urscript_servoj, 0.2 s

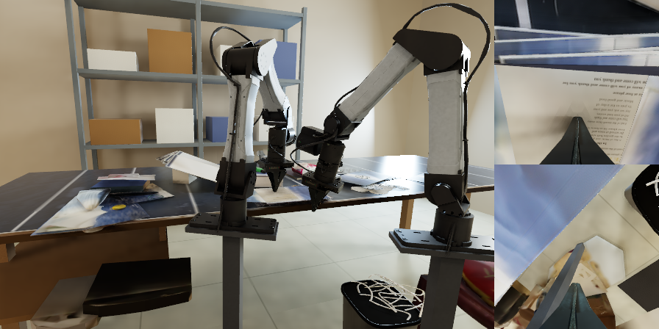R joints 55 97 49 -29 -2 77, 174 34 12, 11 21 -97, -35 -91 -23, 0. L joints -16 97 57 -49 -2 -46, 275 158 33, 2 3 -100, 50 -87 -1, 0. Camera -602 85 275, 97 18 -19, 19 -98 1
servoj([0.9679, 1.6905, 0.8546, -0.5036, -0.0276, 1.3505]) # right
rq_move(255) # right
servoj([-0.2735, 1.7002, 1.0033, -0.8569, -0.0289, -0.7952]) # left
rq_move(255) # left

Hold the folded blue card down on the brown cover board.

servoj([0.9438, 1.7078, 0.8938, -0.5069, -0.0293, 1.3443]) # right
servoj([-0.2678, 1.7589, 0.9793, -0.8924, -0.0013, -0.7819]) # left
